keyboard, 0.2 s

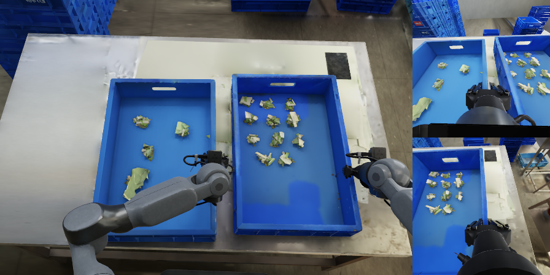R 488 1162 441, 1 91 41, 100 0 -3, 19. L 30 1164 511, 2 74 67, 100 0 -3, 29. Camera 1243, 0 90 44, 100 0 0

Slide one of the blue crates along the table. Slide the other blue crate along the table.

R> d1 r4 z26 L> r3 z15
